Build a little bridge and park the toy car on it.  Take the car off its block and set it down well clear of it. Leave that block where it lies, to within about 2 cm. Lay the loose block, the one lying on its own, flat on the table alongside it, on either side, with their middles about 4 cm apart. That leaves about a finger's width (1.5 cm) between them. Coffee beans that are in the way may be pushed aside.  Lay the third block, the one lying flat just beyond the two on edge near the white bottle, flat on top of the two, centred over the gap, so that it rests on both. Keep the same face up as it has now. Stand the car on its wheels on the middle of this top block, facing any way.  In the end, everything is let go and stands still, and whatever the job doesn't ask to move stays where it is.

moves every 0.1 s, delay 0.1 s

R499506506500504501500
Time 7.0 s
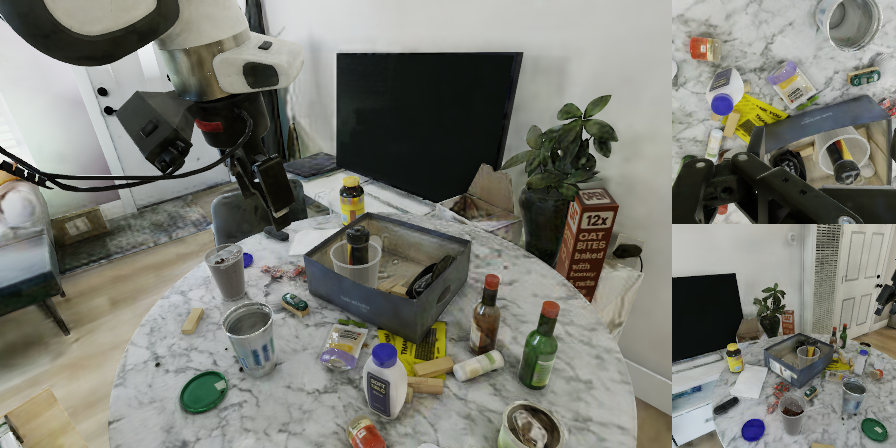C528 R471554361508597522443486581090e378459270

R497512513500508501500
R495525527501517503494
R493535539501524504494
R491545548501529505491
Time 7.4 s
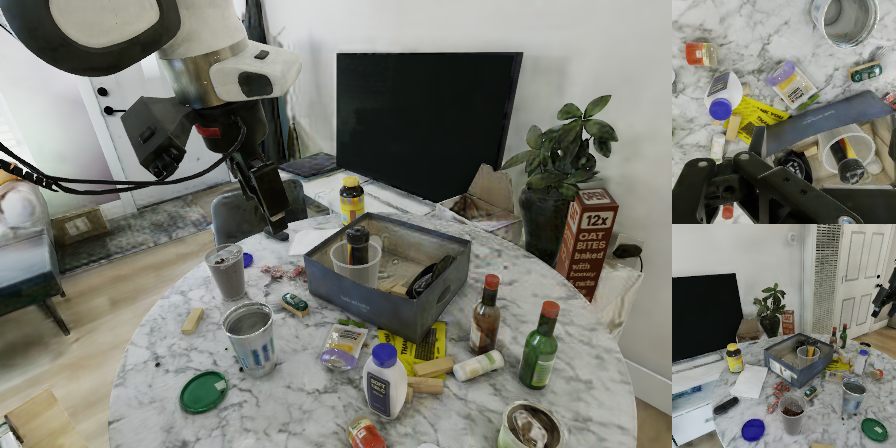C528 R469558365510597522454485587083e380458274

R492550552501531506500
R493551552501532507493
R495550551501532507500
R498545550501532507493
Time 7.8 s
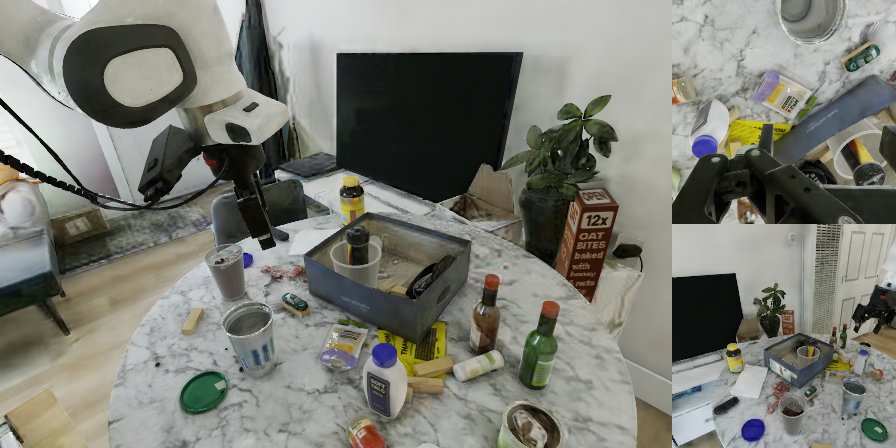C528 R465571378512597520479483596077e387456285

R500542551501531506500
R501540549501529506494
R502539548501528505500
R502538547500527505494
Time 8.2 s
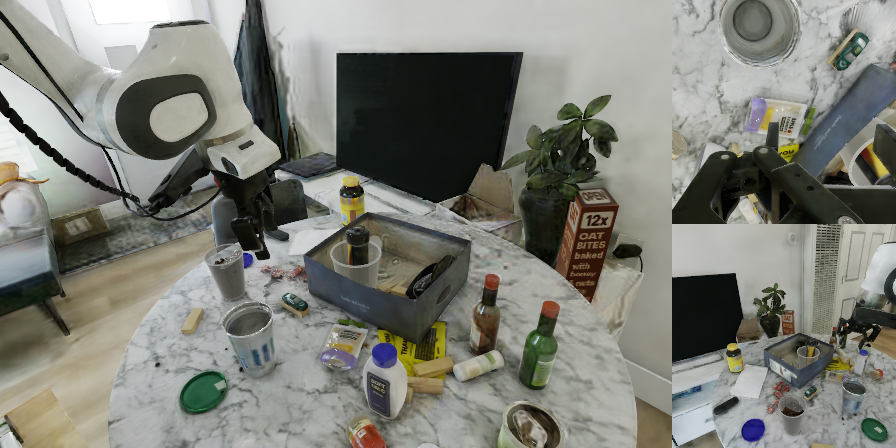C528 R462584392511598518513481597068e398457300

R502538546500526504500
R501540546501526504494
R501542547501527505500
R500548547501528505493
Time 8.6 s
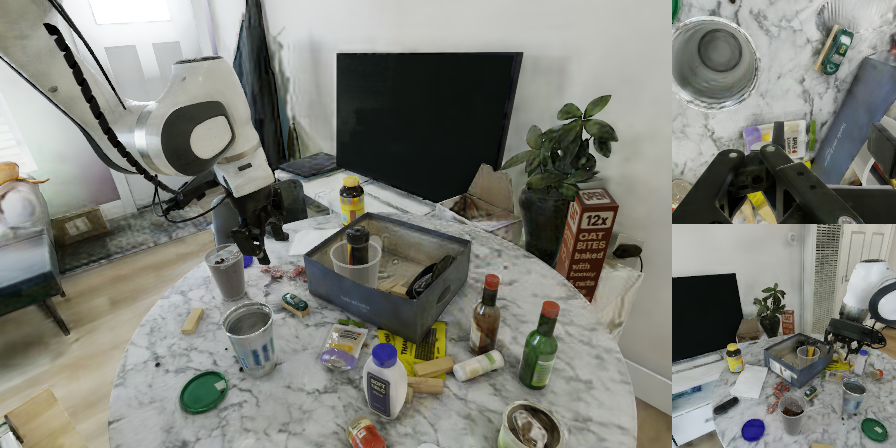C528 R461595403512598515539482590061e409461312

R500554547501530505495
R503563545501523504500
R506570542501516502500
R509570535500509501500
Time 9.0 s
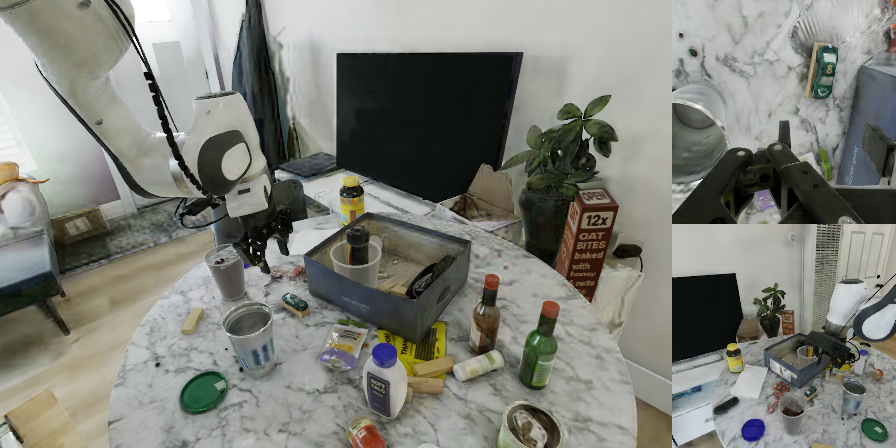C528 R459611414510599513561483578056e418470325

R512568530500505500500
R512554523
R512541519
R510524515
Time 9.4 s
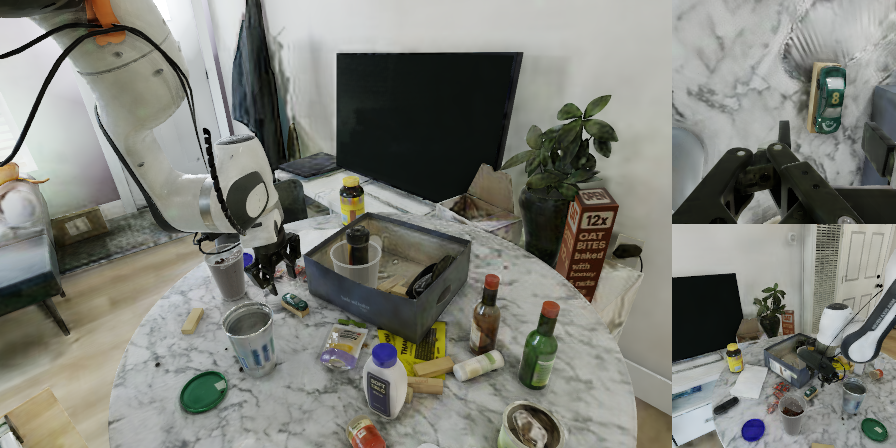C528 R460627418509599512563485576056e424480336

R509511512
R507502510
R506499508
R505499506
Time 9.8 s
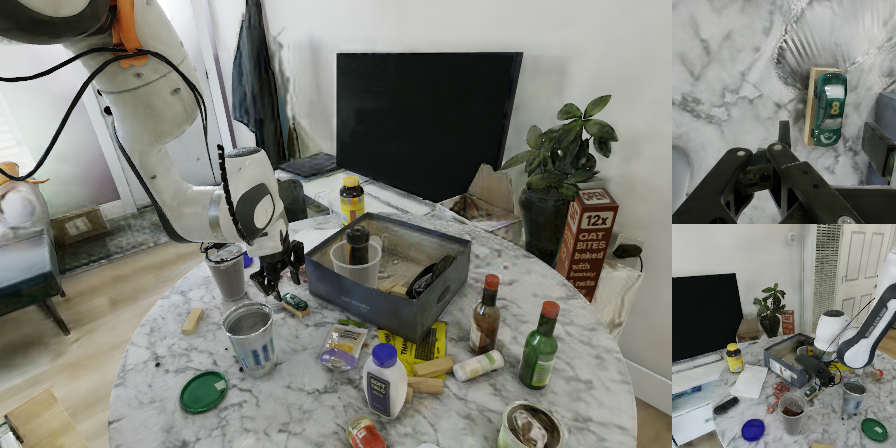C528 R461632420509599513564485576056e426484340

R505500505
R504501504
R502501502
R501502501
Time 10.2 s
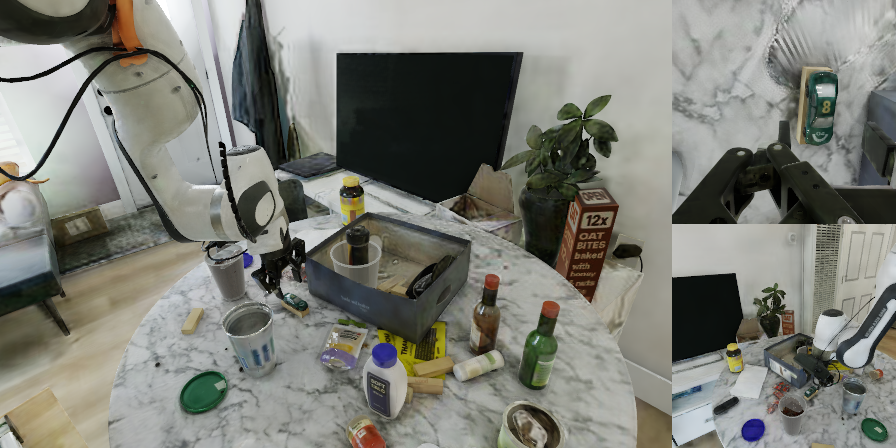C528 R462631421510599513564483575056e425484341

hold
hold
hold
hold
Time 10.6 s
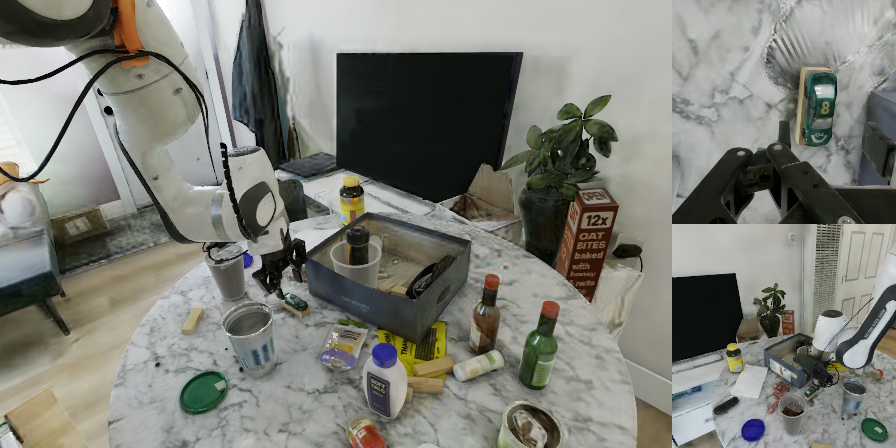C528 R462632421511599513564483575056e426485341

hold
R502506503500500500494
R504513506500501500494
R505523507500501500494
R504530508
R503529507
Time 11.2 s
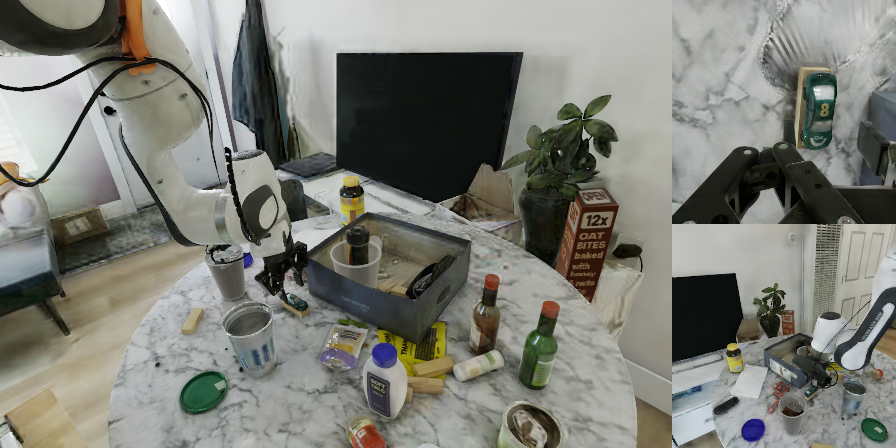C528 R463636422511599512564484575048e426488343

R502524506
R502515505
R502506504
R501501504
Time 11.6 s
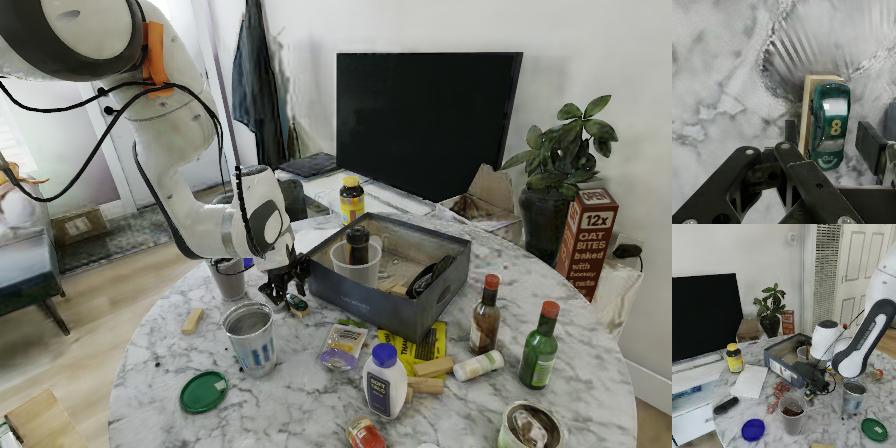C528 R463642423510599512565484575048e428492346

R501498503
R500498503
R500499502
R501499502
hold
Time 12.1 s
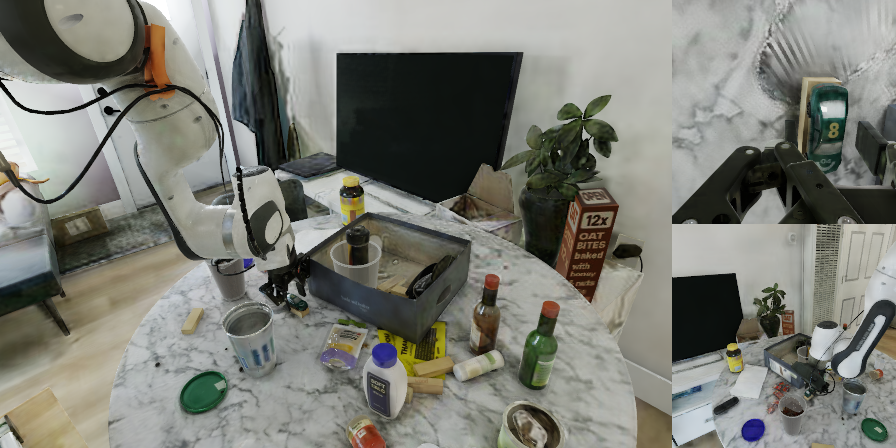C528 R463642423511599512565484575048e428493347

R501499501500500500460
R501499500500500500460
R500500500500500500460
R500500499500500500466
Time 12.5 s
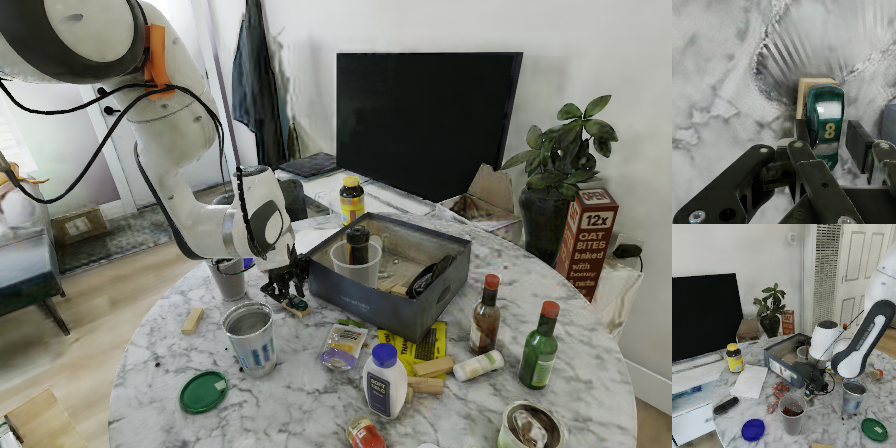C528 R464642424511599513564483575027e428493347

R499492498500500500473
R498484497500500500473
R486475490499497500473
R474467484498494501490
